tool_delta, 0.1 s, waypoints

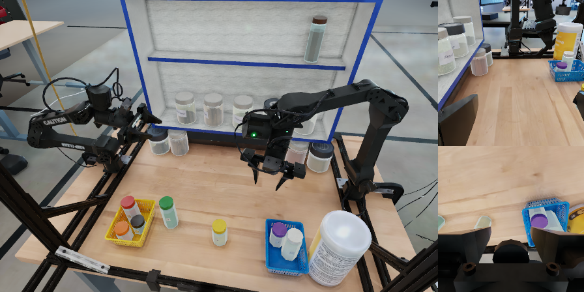R 130 559 468, -17 95 -25, 93 7 -37, 58. L -227 483 648, 97 18 -17, -17 -1 -99, 79. Camera 740, -1 66 75, 100 2 0

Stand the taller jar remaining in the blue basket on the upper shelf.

R473546539477480468501 L500501500500500501501
